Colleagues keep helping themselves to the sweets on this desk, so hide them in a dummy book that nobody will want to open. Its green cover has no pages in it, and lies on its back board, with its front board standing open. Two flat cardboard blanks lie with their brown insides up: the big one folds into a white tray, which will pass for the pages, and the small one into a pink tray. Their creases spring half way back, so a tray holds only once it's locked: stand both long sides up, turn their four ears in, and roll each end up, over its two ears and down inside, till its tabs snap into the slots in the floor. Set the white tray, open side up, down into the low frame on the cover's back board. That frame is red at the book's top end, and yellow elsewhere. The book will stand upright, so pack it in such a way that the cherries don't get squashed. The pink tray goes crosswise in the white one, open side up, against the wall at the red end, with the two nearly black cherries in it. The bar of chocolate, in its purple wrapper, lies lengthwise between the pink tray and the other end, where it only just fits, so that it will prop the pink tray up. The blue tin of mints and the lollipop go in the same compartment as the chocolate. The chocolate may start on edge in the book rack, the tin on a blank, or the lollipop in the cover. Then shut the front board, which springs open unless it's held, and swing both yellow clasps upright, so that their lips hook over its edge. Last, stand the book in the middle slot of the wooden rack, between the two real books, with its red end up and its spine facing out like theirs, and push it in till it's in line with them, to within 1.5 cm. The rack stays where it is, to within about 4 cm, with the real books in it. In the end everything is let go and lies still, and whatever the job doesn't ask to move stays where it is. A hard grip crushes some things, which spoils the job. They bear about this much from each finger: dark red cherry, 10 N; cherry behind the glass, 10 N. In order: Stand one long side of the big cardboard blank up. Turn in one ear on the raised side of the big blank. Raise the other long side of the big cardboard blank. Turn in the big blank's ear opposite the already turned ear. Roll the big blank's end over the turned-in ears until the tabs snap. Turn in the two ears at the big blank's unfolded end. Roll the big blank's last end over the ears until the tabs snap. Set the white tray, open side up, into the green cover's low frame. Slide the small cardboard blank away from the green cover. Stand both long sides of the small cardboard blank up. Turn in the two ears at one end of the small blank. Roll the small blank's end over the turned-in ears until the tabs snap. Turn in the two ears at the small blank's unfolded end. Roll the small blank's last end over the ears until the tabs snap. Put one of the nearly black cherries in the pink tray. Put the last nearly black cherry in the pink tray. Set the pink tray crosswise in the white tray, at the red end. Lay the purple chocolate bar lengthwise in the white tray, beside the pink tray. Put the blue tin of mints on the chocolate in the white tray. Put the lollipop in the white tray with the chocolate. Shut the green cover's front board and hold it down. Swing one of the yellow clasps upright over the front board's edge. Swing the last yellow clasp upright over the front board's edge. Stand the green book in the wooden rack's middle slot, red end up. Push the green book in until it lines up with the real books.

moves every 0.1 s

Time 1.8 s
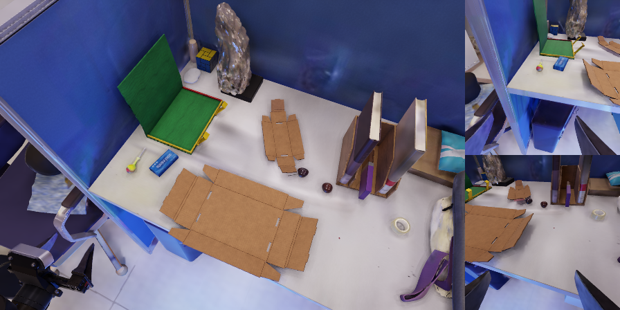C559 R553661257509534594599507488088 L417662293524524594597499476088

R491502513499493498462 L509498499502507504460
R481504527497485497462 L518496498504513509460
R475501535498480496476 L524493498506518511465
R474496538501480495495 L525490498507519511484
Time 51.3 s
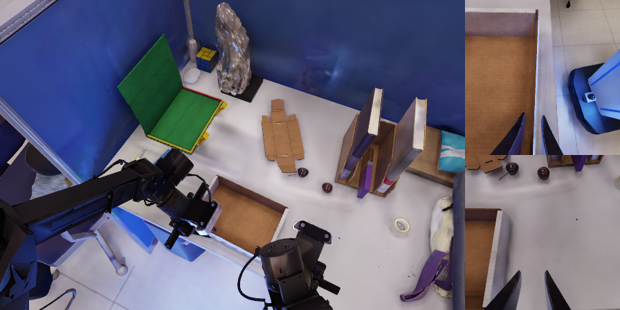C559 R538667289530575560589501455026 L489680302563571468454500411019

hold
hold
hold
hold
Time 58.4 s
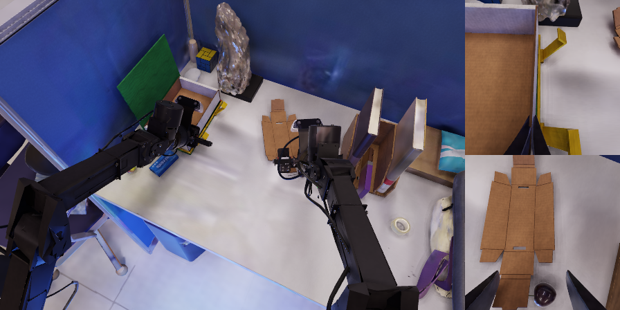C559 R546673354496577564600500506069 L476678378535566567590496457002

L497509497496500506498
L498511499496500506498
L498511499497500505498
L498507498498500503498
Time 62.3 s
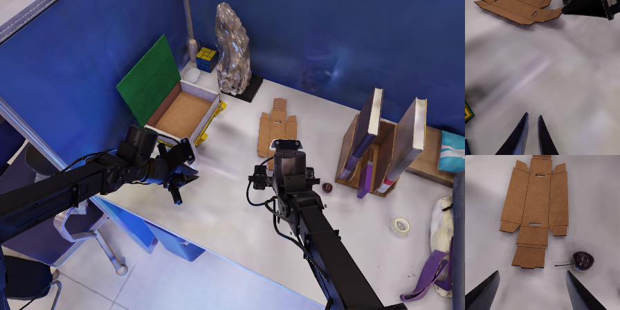C559 R532675342504571571600500494069 L479673337570568524532501405013

R497495489504506500500 L514482473508524494500
R500497495502504500500 L515483472508524494500
R502498498 L514484471507524493500
R502499499 L514484470507524493500
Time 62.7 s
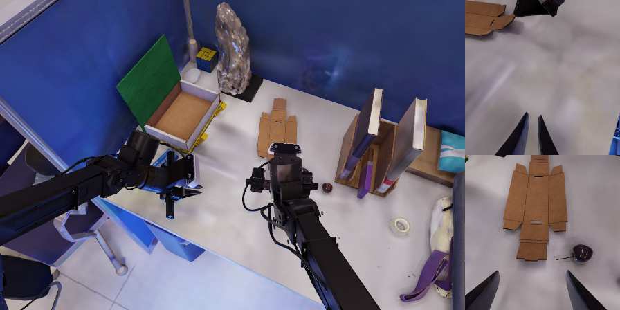C559 R532674341506569572600500491069 L482673326575566506505504400013

R502499499 L513484470507524493500
R502499499 L512484473506521493500
R502499499 L512484476506519493500
L511485485506514494500
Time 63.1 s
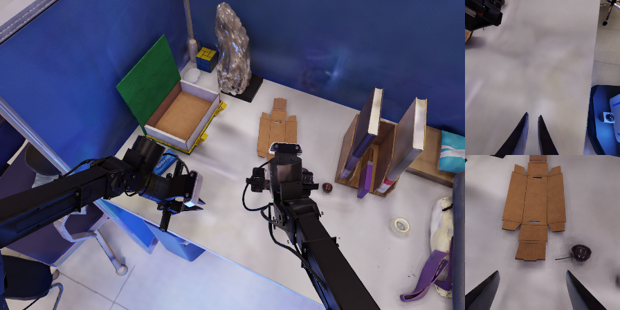C559 R532673341507569572600500490069 L484673316576564490482506402013

L510485490505511494500
L508486497504506494500
L508487500503504494500
L508487501503503494500
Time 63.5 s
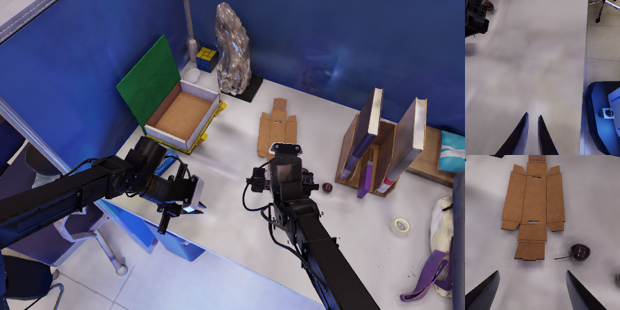C559 R532674340507569572599500490069 L484673314576564487477508403013

L508487501502502494500
L508487502502502495500
L508487502502502495500
L506490501502501496500
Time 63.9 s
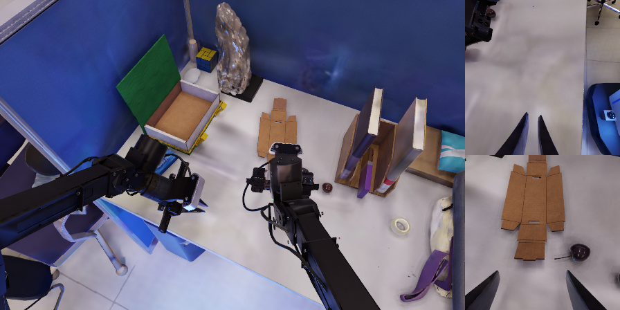C559 R532674340507569572599500490069 L485671314577562486476509403013

L503494500502501497500
L501496501
L501496501
L500497501
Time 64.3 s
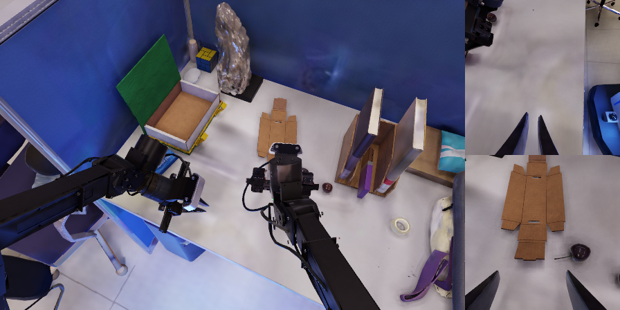C559 R532674340507569572599500490069 L486670314578561486475510404013

L500498501
hold
hold
hold
R498506509500501500500
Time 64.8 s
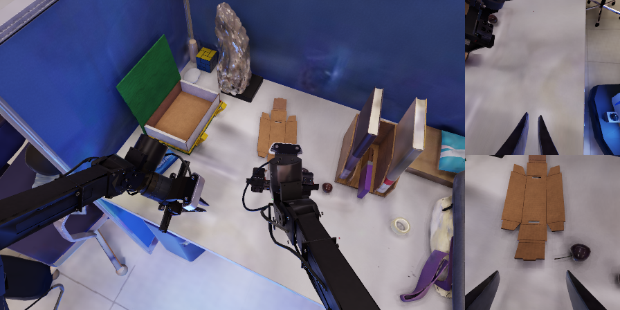C559 R532673341508568573599500489069 L486670315578561487475511404013

R496512516500502500500
R496513513
R499515510
R502512511
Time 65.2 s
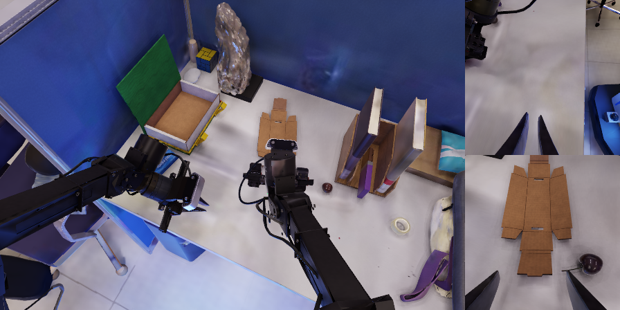C559 R531677346508568573599500488069 L486670315579560487475511404013

R503513511
R502511509
R502508508
R501508507
